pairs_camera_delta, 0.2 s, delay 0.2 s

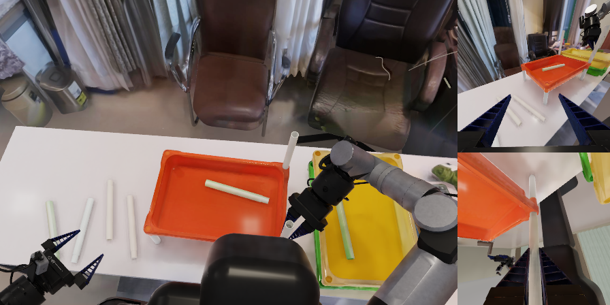R 163 233 955, -53 74 42, 64 67 -38, 21. L -394 258 954, 64 -57 51, 76 57 -32, 103. Camera 1204, -1 -49 -87

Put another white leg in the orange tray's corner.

R: position x=+3 y=+6 z=+11 rotation rx=+0.4 ry=+0.4 rz=-0.2 grip=-21 | L: position x=+0 y=+0 z=+0 rotation rx=+0.0 ry=-0.1 rz=-0.1
